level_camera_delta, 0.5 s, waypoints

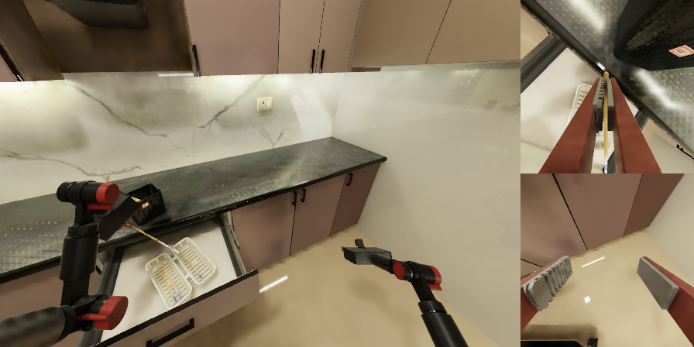R 413 710 498, 2 69 73, 100 -1 -2, 70. L -512 490 458, -19 87 45, 41 -35 84, 3. Base. Camera 580, -1 51 86, 100 2 0

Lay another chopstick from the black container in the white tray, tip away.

R500500500500500500500 L550618486466532486497 B500500500
